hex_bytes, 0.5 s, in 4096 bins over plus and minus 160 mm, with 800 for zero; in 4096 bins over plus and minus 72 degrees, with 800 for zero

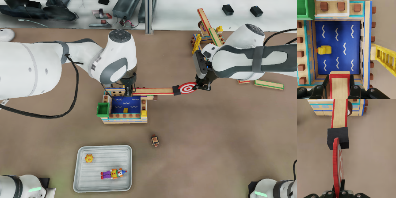R 226 747 446, -34 94 -5, -8 2 100, 5. L -83 766 429, 1 100 0, -1 0 100, 32. Camera 904, 0 89 45, 100 -1 0

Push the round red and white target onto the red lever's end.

7E67C58727DD894849FFE800800800800800800FFB
